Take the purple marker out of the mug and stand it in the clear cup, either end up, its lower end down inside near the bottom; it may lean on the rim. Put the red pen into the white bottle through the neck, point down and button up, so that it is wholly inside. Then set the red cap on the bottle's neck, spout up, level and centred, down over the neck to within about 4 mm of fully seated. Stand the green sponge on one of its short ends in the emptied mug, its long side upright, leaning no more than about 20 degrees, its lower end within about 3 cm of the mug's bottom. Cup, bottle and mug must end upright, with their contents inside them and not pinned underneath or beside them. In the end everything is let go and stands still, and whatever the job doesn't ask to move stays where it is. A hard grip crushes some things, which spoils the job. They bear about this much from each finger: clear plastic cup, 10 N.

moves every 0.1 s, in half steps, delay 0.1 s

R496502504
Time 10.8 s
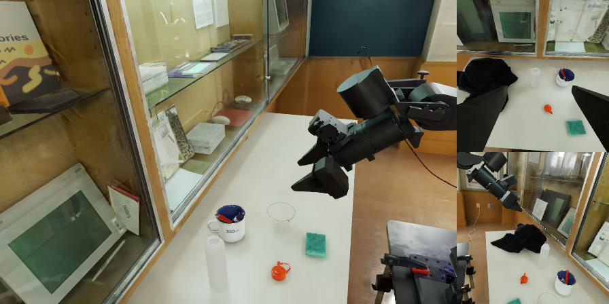C529 R532584378425561526532500595086

R483506511500498497500
R466516525500498494500
R453526538497496491500
R443538553497496489500
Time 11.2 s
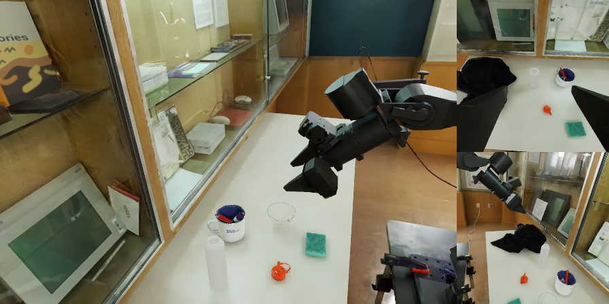C529 R528586381427563525532500595086

R433552566497496489500
R428566578496496490500
R429580591494496489500
R435592597493494487500
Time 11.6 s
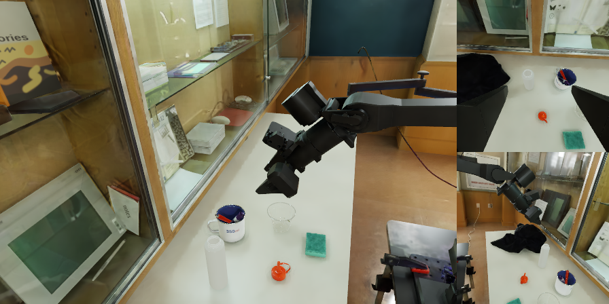C529 R513601397432571520530501595086

R443604603492494489500
R455614605492494491500
R468620601493496493500
R478620594492496494500
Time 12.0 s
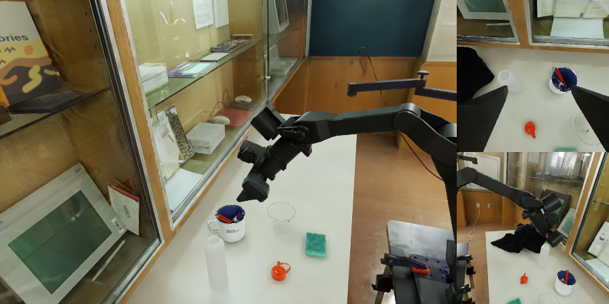C529 R505621416437576515527504596086

R489614583490496496500
R496602571492496497500
R502586557494498497500
R502568540496498499500
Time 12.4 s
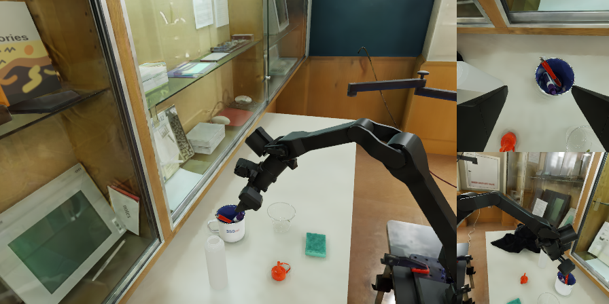C529 R504644431439579509526510596086

R500538523
R498516507
hold
hold
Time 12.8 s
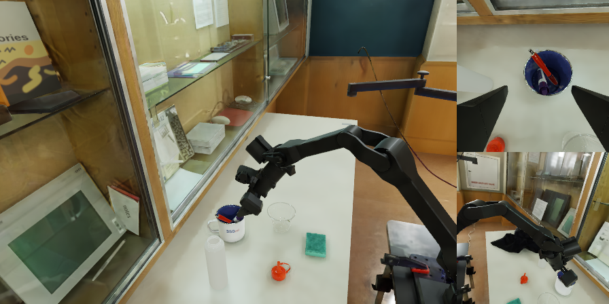C529 R504651435440579507526511596086

hold
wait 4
R499504501500500500460
R497514503500500500460
R497516506499502501460
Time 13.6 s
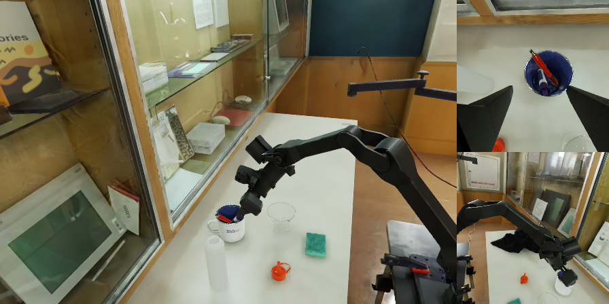C529 R504652435439579507525511596061

R497516506499500501478
R499512504
R497512503
R497510506
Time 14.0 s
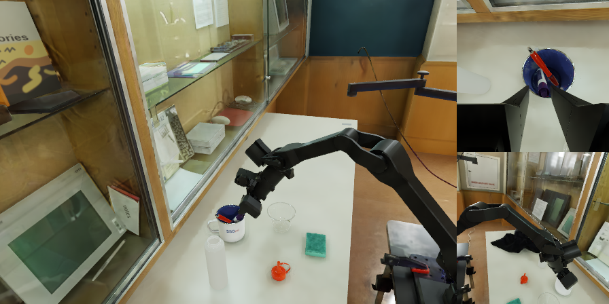C529 R503654436439579506525512596027

R499510504500502500500
R499510504
R499510504
R499510504
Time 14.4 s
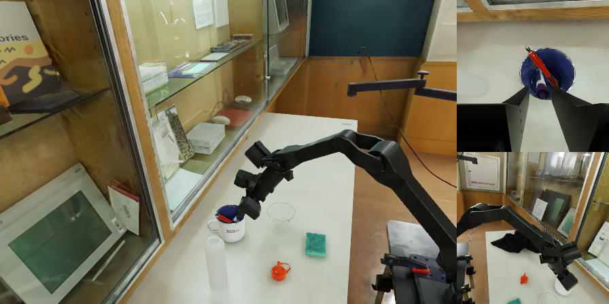C529 R503656437439579507525511596027

R499508504
R499510504
R497512503
R499510504501502501500
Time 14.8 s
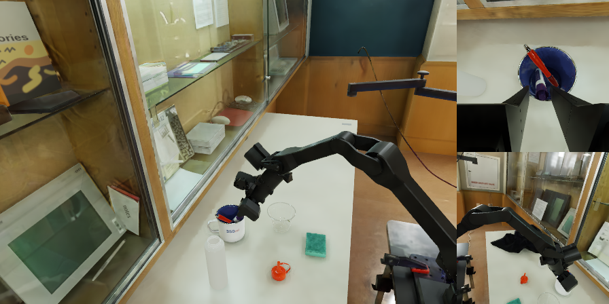C529 R502658437439579507525512596027

R499508504
R500508503
R500506503
R501504501
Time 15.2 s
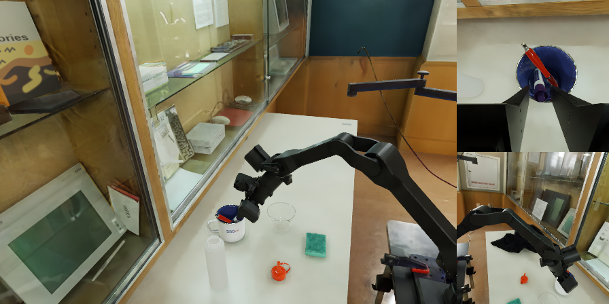C529 R502659438438578508526511596027

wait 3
R500500500
R501498504
R500500503500500500495
R500500503500500500495
R500502500499500499492
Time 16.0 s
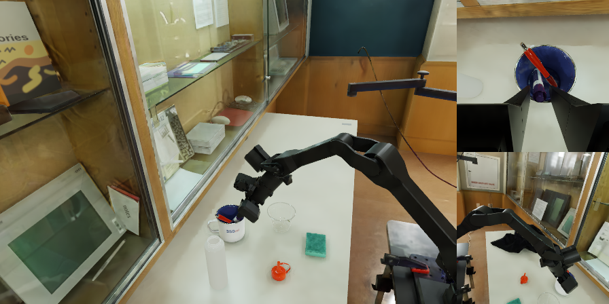C529 R502660438438578508526511596022

R500502500500500500492
R499500501500500500495
R500500500500500500493
R500500500500500500495
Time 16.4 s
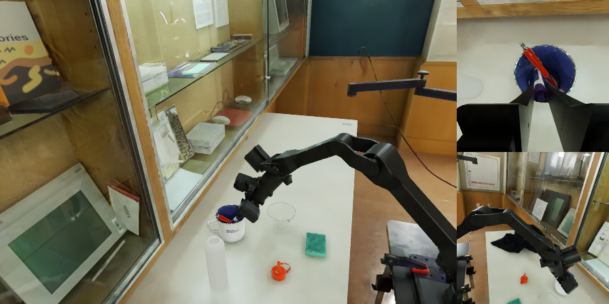C529 R502660438438578508526511596015

R500502500500500500495
R507492499500500500506
R514480497
R518476496
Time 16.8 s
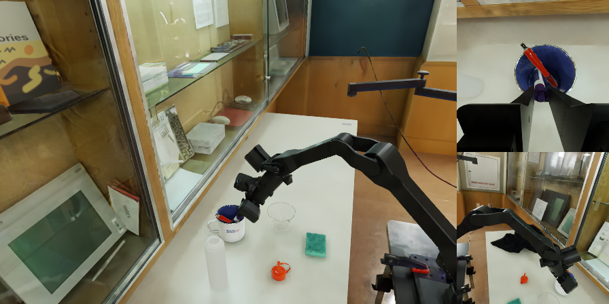C529 R503659438439579508526511596014

R518474499
R517474497
R518474496
R514476497
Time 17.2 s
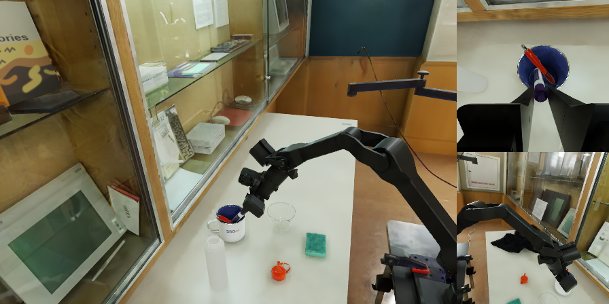C529 R507653437439579508527511596014

R510476499500502500500
R509474497500504500500
R509470497501504499500
R507470499501504499500
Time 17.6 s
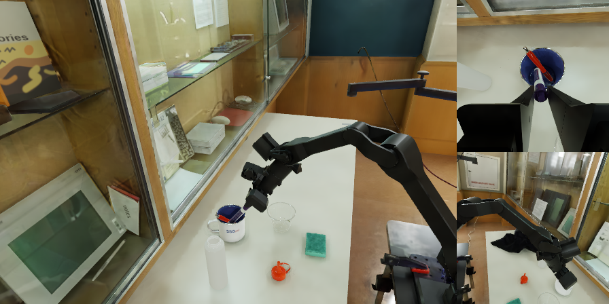C529 R508649437439579509528511595014

R507470499501504499500
R504478499
R501476499501510499500
R500474500503518497500
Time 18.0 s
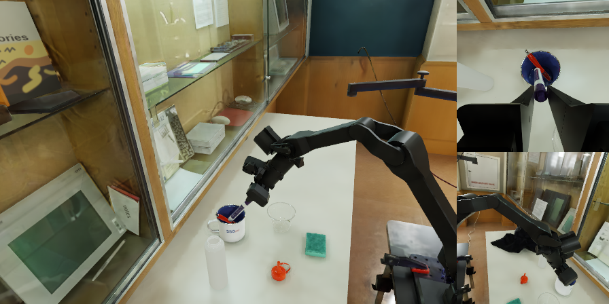C529 R510644437440579511531510595014

R500468503504524496500
R500482500503514497500
R500480500504514499500
R501474501504520496500
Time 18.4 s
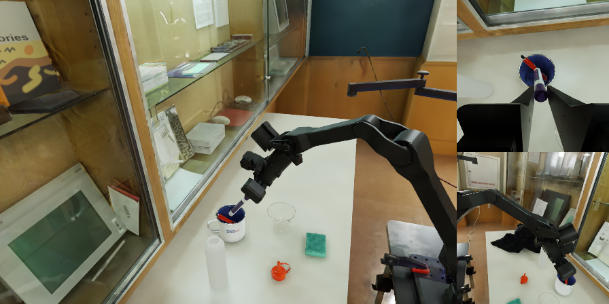C529 R510639437444580520542507590014

R500468503506524494500
R500480500503514497500
R500492500
hold
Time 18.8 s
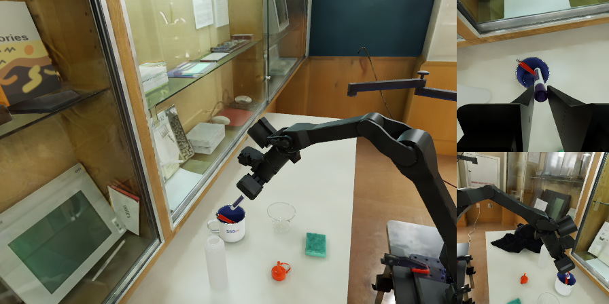C529 R510635437449581529552503585014

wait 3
R510498504
R535500510500504500500
R566502514500508500500
R596504515501514501500
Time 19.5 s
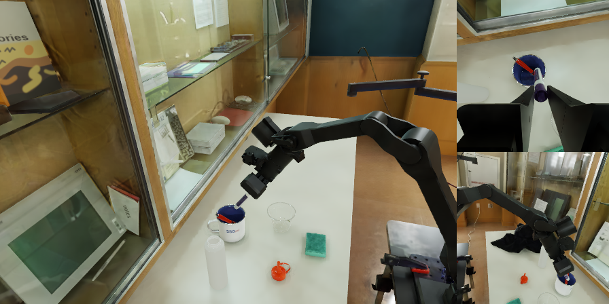C529 R515635438450581529554503584014

R612506511501514501500
R613510504500514500500
R602512496500512500500
R582510490500510500500
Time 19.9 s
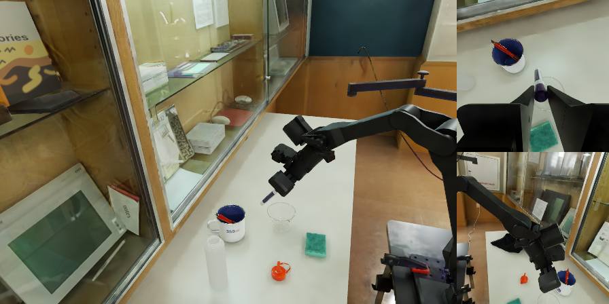C529 R537636440453581535562503578014

R551508492500506500500
R520502497
hold
hold
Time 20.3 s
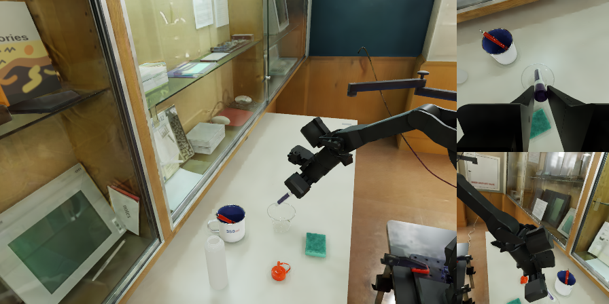C529 R546638439454581536565503576014

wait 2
R500510500
R501524499
R501530501
R501532501
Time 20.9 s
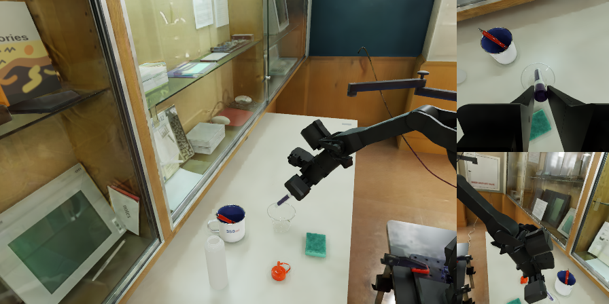C529 R546640439454581537565503576014

R501530501
R503532500
R503528500
R503518500
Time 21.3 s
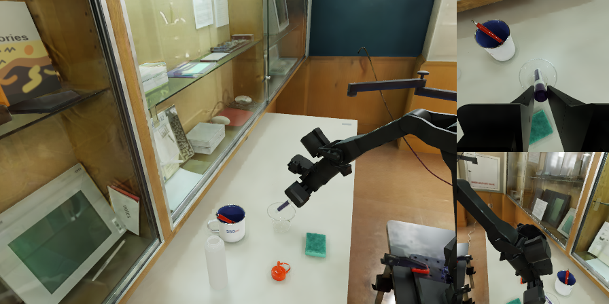C529 R546646439454581537565503576014

R501516499
R500518500
R500520500
R500518500
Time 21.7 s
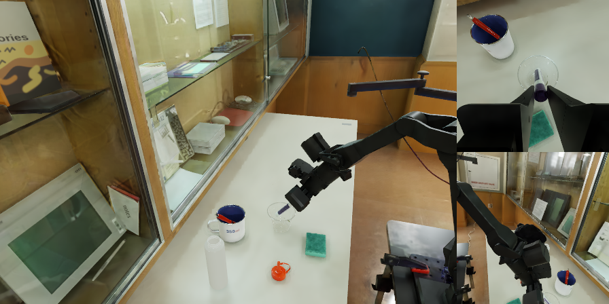C529 R547649439454581537565503576014

R499516501
R500516500
R501514499
R501514499
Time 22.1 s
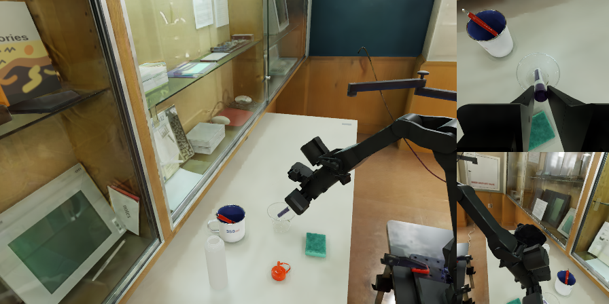C529 R547652439454581537565503576014

R500512500
R500510500
R500510500
R501512499
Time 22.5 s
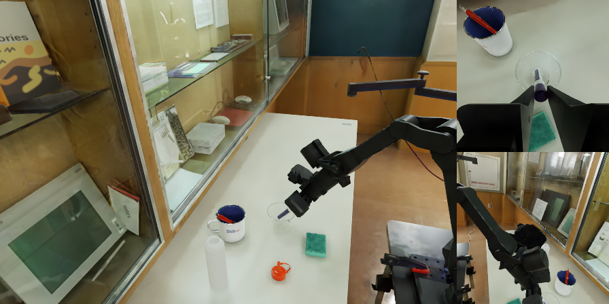C529 R547654439454581537565503576014

R500510500
R500510500
R500510500
R501512501
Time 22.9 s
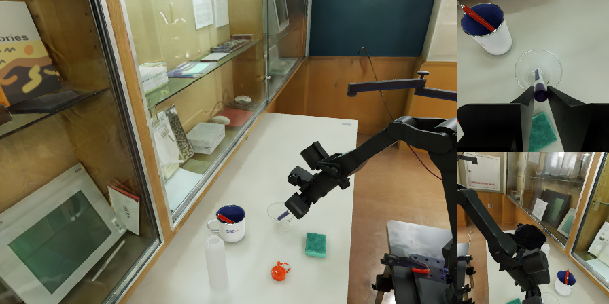C529 R547656439454581537565503576014

R501512499
R499510499
R500504500
hold
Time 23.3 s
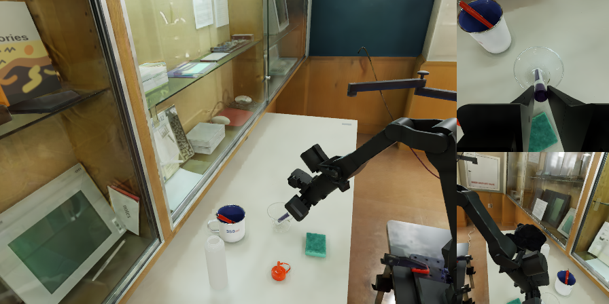C529 R547658439454581537565503576014

hold
hold
R500500500500500500518
R500500500500500500518
R500500500500500500511
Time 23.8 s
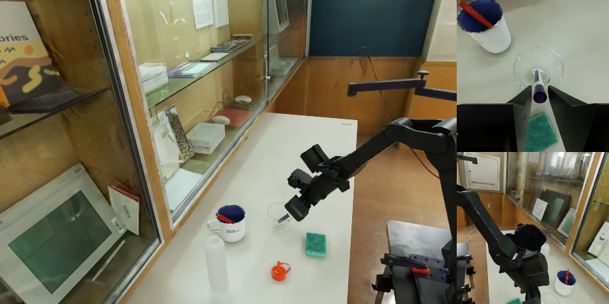C529 R547658439454581537565503576028

hold
hold
hold
hold
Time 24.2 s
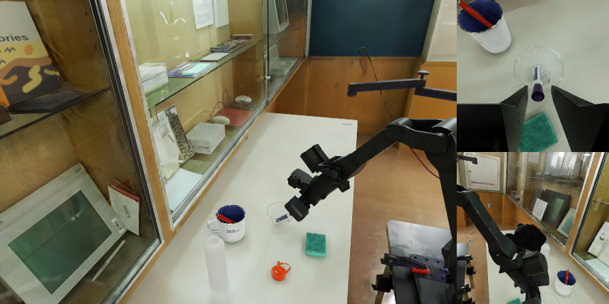C529 R547658439454581536565503576030

R504490496500500500524
R510480493500500500524
R513476490500500500512
R511474489
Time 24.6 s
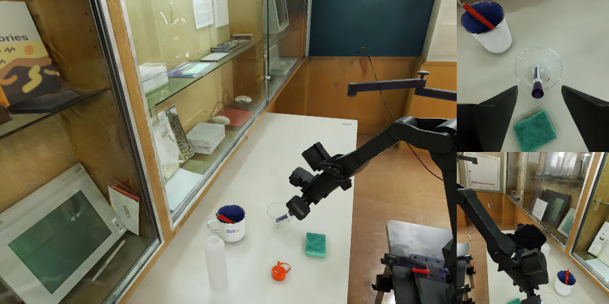C529 R548655438454581536565503576056

R511476489
R509482494
R504494496
hold
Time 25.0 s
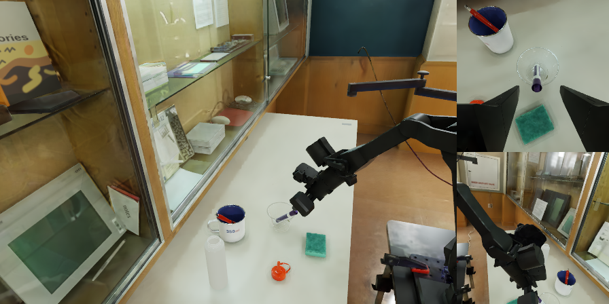C529 R550651437454581537565503576054

hold
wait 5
R483498505504494501500
R438496519518478504500
R377490531534458509500
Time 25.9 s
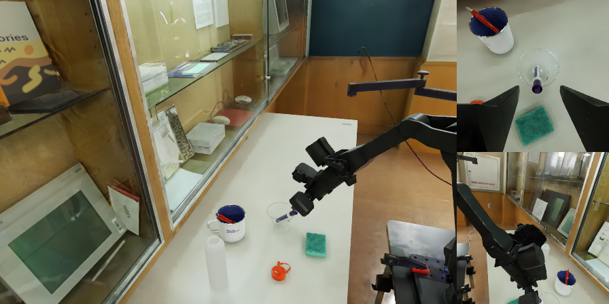C529 R545651438451578537560500580054

R330490529548444512500
R303492513556438515500
R298496490561438516500
R315496471558444516500
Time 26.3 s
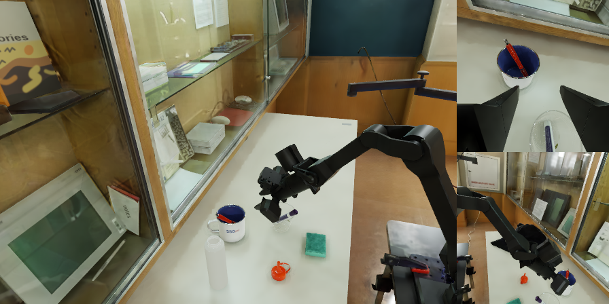C529 R512650442430561538529477593054

R355500463548456515500
R411500472530472510500
R466500488511488506500
R494502497
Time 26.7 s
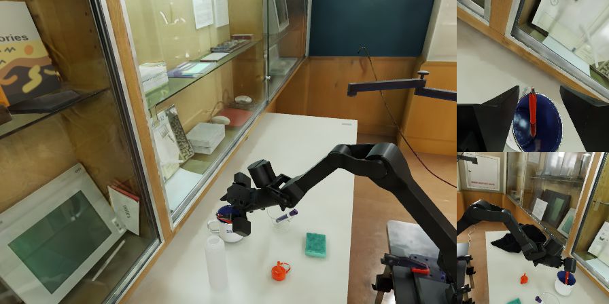C529 R487649435416544531507453588054

hold
hold
R500504500
hold
hold
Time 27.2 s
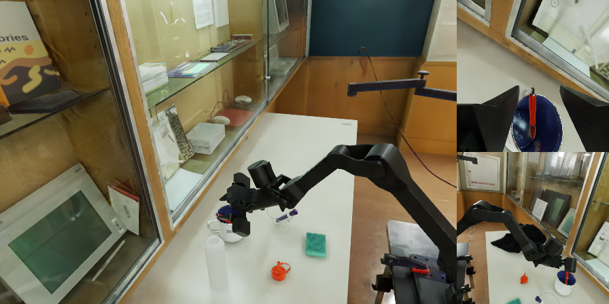C529 R487649435415544531507452588054

hold
hold
R497506503501502499466
R496512504500504497466
R491512503501502499480
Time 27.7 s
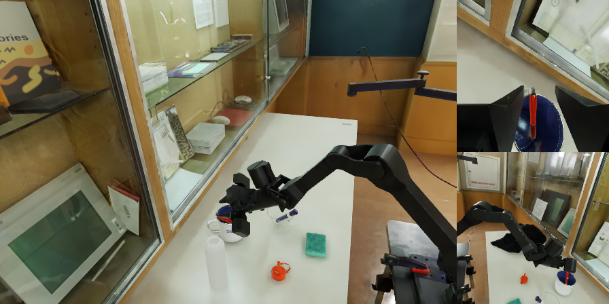C529 R486650436416544531507452588030

R493512504
R493510504500502500505
R494510503
R496508504500504500500
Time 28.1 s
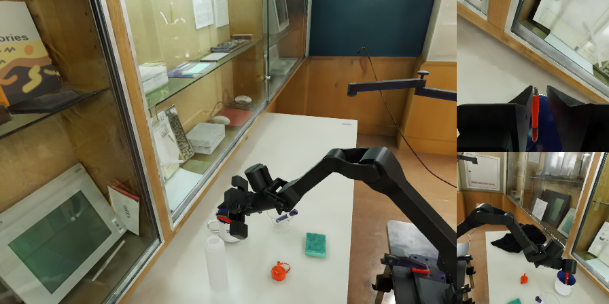C529 R485653436416544532508452587019

R496510501
R494506503
R494506503503502500500
R496508501
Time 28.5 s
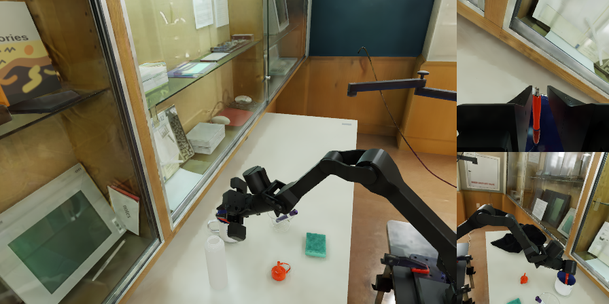C529 R484654437417545534509452587019

R494506500
R496506504
R494508503500502500500
R496506501
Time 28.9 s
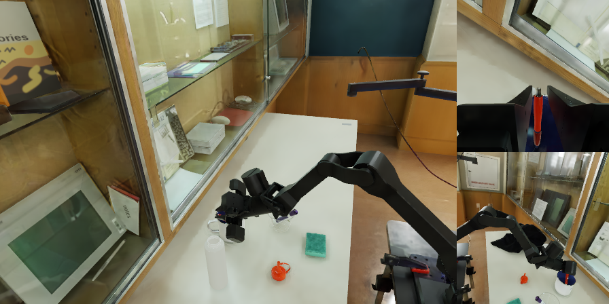C529 R483656437417544535510451587019

R496506501
R496504501
hold
hold
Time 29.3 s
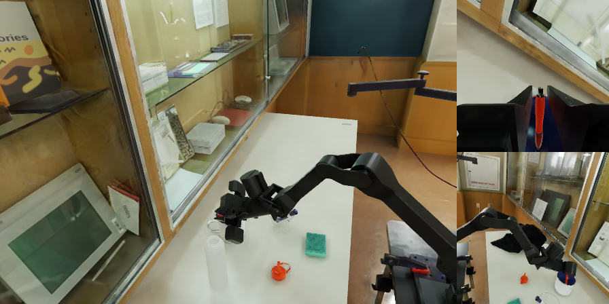C529 R483657437418545535510451587019

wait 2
R500498500500502500495
R500498500501502499495
R501500501501502499493
R500500500500500500495
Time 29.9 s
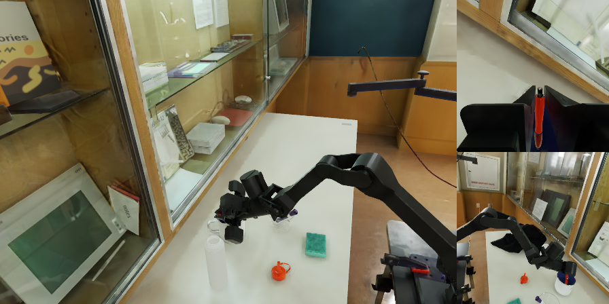C529 R483657437418545536511451586012

R500500500500500500495
R500500500500500500495
R499500499500500500495
R500500500500500500495
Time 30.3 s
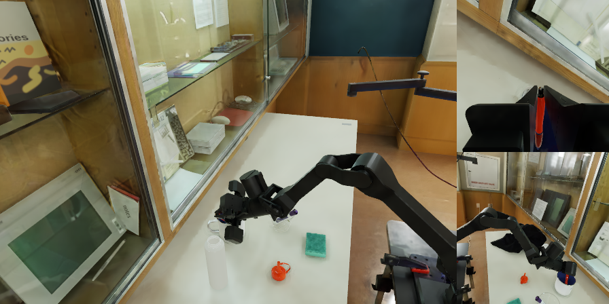C529 R483657437418545536511451586006

R500498500500500500506
hold
R497488497
R494476497
R493470493
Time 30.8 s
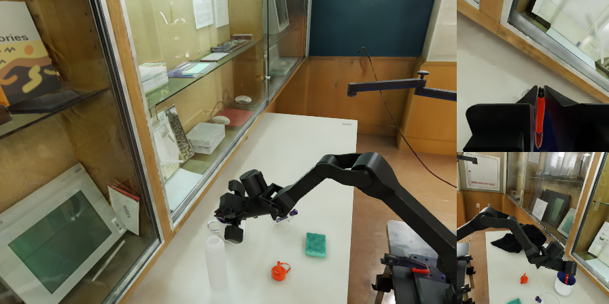C529 R482656437418545536511451586006

R492470494
R494472494
R496480496
R499480499
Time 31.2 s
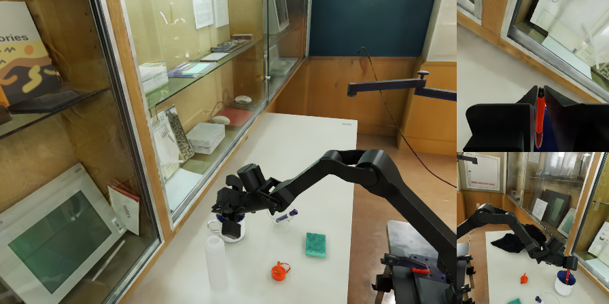C529 R481650436418545536511451586006

R500474500
R500466500
R500468500
R500468500
